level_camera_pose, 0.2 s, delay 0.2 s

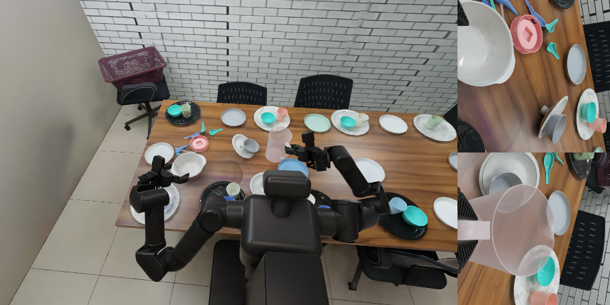R 339 945 746, -34 60 72, 90 0 43, 21. L -244 948 600, 39 62 68, 87 0 -49, 103. Camera 1187, 0 80 60, 100 0 0
R585736437466560572590500543021 L439737400539562568587500451103

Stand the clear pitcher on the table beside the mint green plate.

R597736438497560580600500504000 L435737421535576555584501445070
